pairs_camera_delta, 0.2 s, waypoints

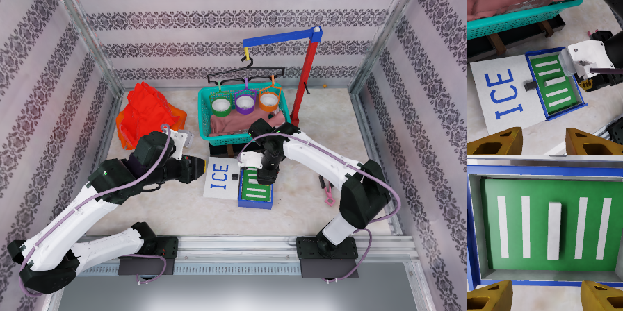R 102 65 897, -14 49 86, 8 -86 50, 41. L -99 24 725, 59 -10 80, 81 14 -58, 26. Camera 945, -2 -50 -87

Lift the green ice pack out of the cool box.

R: position x=-7 y=+12 z=+33 rotation rx=+0.8 ry=-0.7 rz=+0.6 grip=+1 | L: position x=+0 y=+0 z=-1 rotation rx=+0.3 ry=-0.6 rz=+0.3 grip=-1
